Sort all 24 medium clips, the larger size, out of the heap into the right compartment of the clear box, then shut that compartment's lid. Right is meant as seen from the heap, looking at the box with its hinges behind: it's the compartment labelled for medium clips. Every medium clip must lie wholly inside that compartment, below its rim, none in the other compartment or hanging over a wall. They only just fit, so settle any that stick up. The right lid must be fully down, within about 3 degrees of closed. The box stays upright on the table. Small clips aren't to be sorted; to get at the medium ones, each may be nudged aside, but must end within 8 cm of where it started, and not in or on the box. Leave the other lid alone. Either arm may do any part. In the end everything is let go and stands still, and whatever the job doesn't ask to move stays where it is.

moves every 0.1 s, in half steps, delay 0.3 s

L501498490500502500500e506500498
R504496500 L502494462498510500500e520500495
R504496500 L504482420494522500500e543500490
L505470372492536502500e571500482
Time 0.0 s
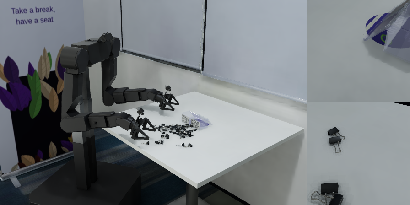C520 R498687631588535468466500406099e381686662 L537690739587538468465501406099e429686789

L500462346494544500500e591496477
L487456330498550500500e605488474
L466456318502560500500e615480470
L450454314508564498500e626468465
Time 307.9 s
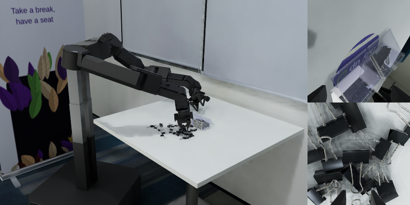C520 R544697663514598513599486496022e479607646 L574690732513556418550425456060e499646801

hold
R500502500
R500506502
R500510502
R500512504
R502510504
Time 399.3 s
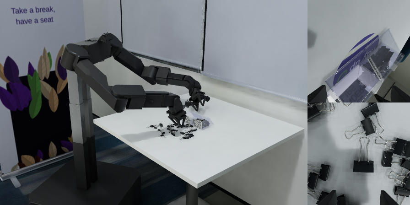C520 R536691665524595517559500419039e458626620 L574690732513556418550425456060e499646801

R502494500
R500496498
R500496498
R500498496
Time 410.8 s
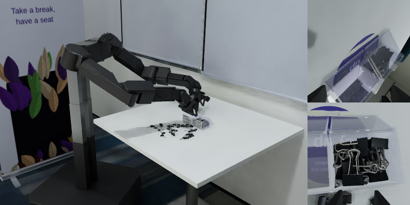C520 R559684688552582524556489418028e469627637 L574690732513556418550425456060e499646801

R486514505506496506500
R488516503506498506500
R494516494504502504500
R494516492504502504500
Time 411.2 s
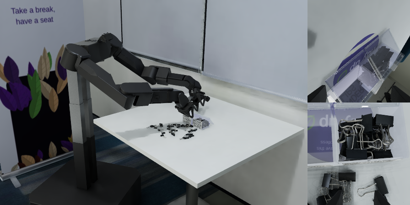C520 R553686687547584528558494419028e466628632 L574690732513556418550425456060e499646801

R494514492504502504500
R495514490504502506500
R495512490504502506500
R499508490
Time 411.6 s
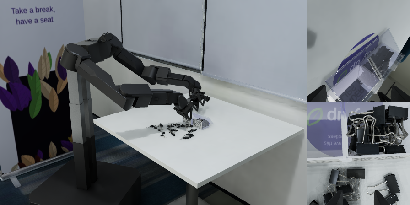C520 R552689687545584529559497419028e466629633 L574690732513556418550425456060e499646801

R498504496
hold
hold
R502498496
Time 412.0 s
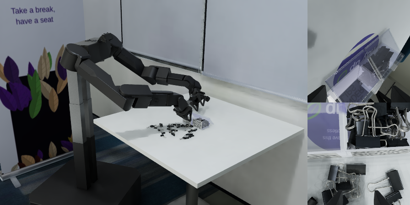C520 R551691686543585530559499419028e466630633 L574690732513556418550425456060e499646801

R502498496
R500498496
R500500496
hold
hold
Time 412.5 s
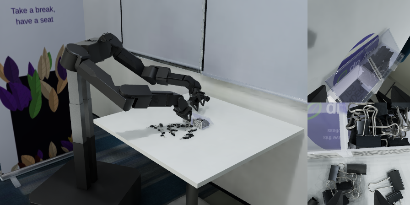C520 R551691686543585531558500419028e466630632 L574690732513556418550425456060e499646801

hold
R497508520494498506478
R496516538491498513478
R499518558489498515491
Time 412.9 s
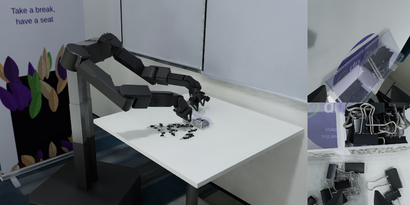C520 R551691685543585531558500419028e466630633 L574690732513556418550425456060e499646801

R498516568489496515506
R506520544492496506505
R515528515496498500505
R510520495496502500505
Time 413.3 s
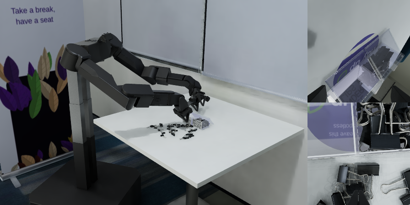C520 R549695693533591525558501419001e469630639 L574690732513556418550425456060e499646801

R505508490496502500505
R504498500496498498505
R502500502496498500505
hold
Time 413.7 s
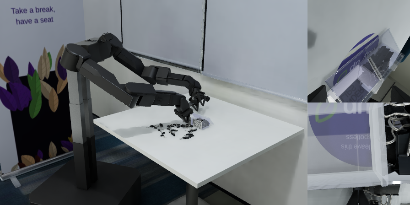C520 R551698695533591525558501418001e471631645 L574690732513556418550425456060e499646801

R504498502
R502504504
R500510506
R500514502
R502516500
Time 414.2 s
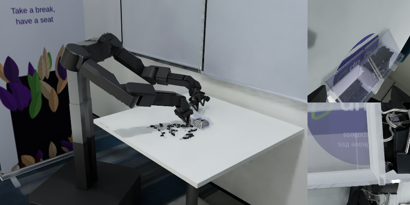C520 R551699695532592524558501419001e472631645 L574690732513556418550425456060e499646801

R492514504
R481510511
R475506519
R473506519
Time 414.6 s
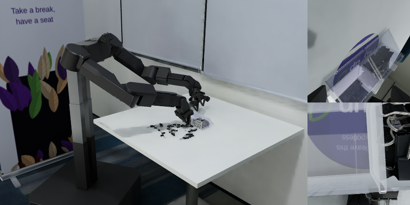C520 R552701694533591523558500418001e472631646 L574690732513556418550425456060e499646801

R474506509
R472506508
R480506507
R486506505
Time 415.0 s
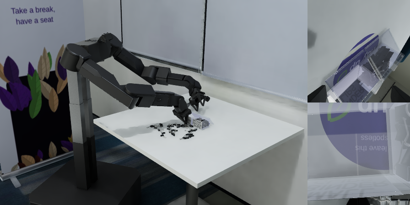C520 R549700699533591524558500419001e471633646 L574690732513556418550425456060e499646801

R486488493
R479470487
R504450460502500498529
R533438438502498498529
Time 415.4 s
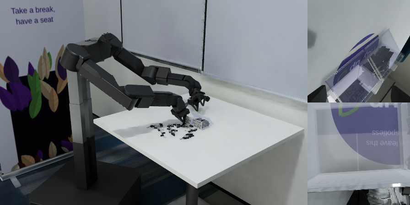C520 R546700700533591524559500419001e470633644 L574690732513556418550425456060e499646801

R543450442500502496516
R540468454500508496500
R517494475
R509504483
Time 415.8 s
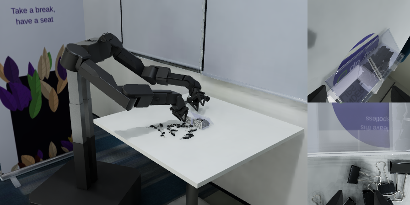C520 R546694694531592524561501421029e469631639 L574690732513556418550425456060e499646801

R513500483
R513496485
R512496491
R510492499
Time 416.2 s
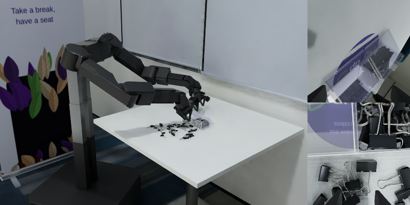C520 R550692688532592523559499419029e470627638 L574690732513556418550425456060e499646801

R508490504
R508488504
R506488502
R506486502
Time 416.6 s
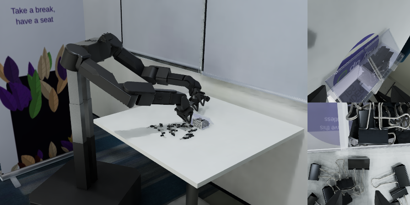C520 R550694686531592523558500419029e470627638 L574690732513556418550425456060e499646801

R506490502
R502494504
hold
hold
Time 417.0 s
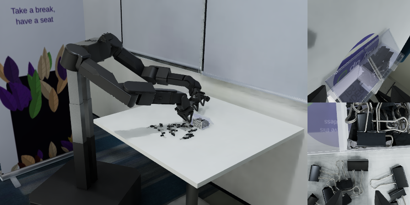C520 R551693686532592523558500419029e470627638 L574690732513556418550425456060e499646801

hold
R502508500509498485507
R506516502517498475507
R491524488509498485500
R485538485
R494526494
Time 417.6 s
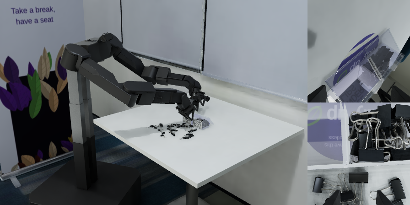C520 R554690689540587529559499419034e470627638 L574690732513556418550425456060e499646801

R502522500
R504524502
R502524502
R500522498
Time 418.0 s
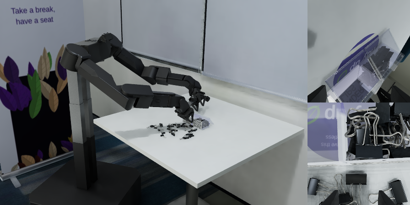C520 R554693688543584532559500419036e468630636 L574690732513556418550425456060e499646801

R496520494
R494518494
R494516496
R494516498
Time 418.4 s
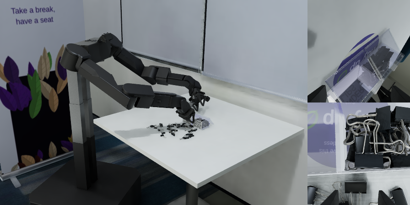C520 R555694688544584532559500419036e469630638 L574690732513556418550425456060e499646801

R494516498
R494512500
R496510500
R498506498
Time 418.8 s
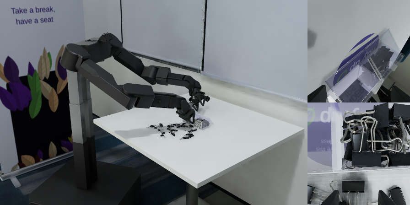C520 R555695688544584531559499419036e469630638 L574690732513556418550425456060e499646801

hold
hold
hold
R496504500
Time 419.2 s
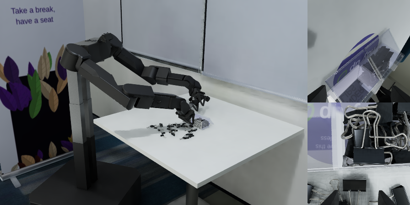C520 R555696688543585531559499419036e469631639 L574690732513556418550425456060e499646801

R492508500500502502500
R492508500
R494502502
R498496500
R500494500
R500496500
R500496500
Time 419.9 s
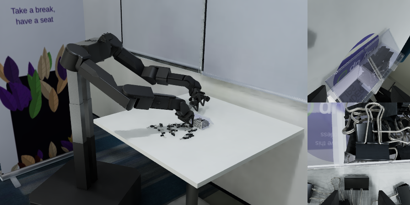C520 R554698688543585531559500419036e469632639 L574690732513556418550425456060e499646801

R504502502
R508510504
R506510500
R506510504
R506512504
R506514504
R506514502
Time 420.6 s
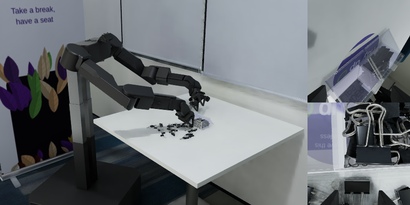C520 R555699689543585531559500419036e469632640 L574690732513556418550425456060e499646801

R506514500
R504514500
R504512500
R502510500
